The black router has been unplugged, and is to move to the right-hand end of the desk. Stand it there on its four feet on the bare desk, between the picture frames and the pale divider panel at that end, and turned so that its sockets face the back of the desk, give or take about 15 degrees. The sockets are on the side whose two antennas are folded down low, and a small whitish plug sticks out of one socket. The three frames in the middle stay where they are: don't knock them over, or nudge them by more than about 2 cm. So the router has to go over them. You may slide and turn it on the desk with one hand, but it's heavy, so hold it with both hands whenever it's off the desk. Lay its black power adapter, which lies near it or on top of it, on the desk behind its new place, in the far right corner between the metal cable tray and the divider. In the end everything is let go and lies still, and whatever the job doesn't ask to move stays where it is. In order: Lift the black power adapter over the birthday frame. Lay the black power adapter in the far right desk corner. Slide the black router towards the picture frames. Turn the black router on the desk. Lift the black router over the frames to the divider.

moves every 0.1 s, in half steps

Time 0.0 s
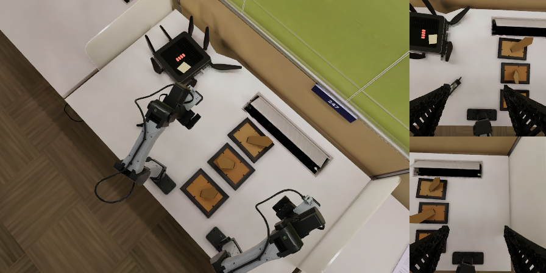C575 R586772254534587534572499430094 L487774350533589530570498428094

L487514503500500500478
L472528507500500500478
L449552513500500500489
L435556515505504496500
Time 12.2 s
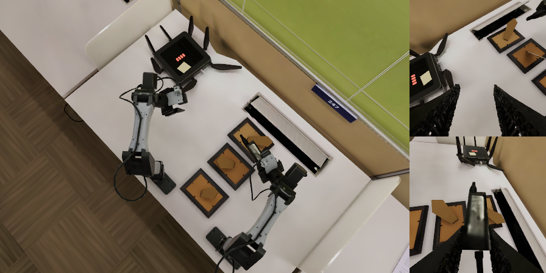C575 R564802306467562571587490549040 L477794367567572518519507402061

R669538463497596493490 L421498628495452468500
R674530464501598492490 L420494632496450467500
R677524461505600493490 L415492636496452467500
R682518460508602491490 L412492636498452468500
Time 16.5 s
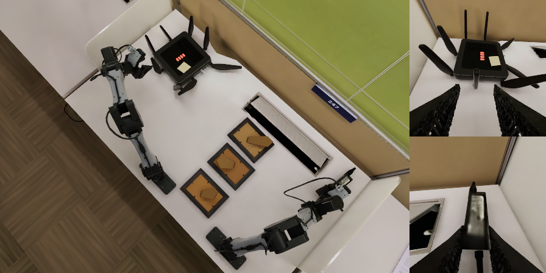C575 R657839280567551553562500421040 L436810424568554550563493423061

R493556501 L539568538499498506500
R497528503 L534566539498496507500
R498518501 L528560534497496505500
R496520501 L514538527498494504480
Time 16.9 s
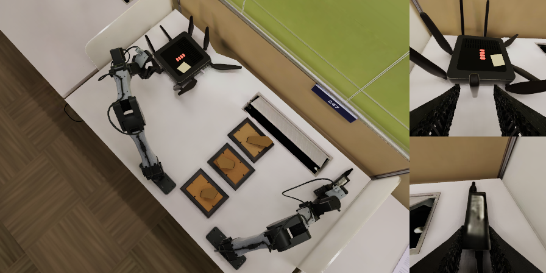C575 R658844280568550553562500421040 L442819428568554549562494422056

R493524501 L506522521498494504479
R493522501500496503533 L504514515498494504469
R492522499500496503533 L504512512497496505479
R489524499499496506528 L506514508495496504490
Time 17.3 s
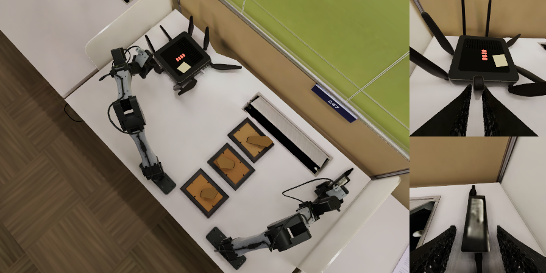C575 R659842281570546554562499421071 L441819429567554551563495422020

R485534497498496510500 L506514508495496504500
R481540495494496512500 L505512506
R481542495496496514500 L504512505
R481542495496496514500 L501508502
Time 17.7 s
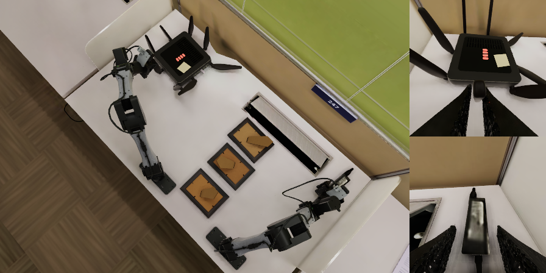C575 R659841281570545555562499422071 L442821430566556551564495423020

R478518489494498512489 L500504500497500500480
R479490484494498512489 L500500500500500500480
R469438484493492511494 L486498483501496502487
R461380490494484505500 L476498461501490502487
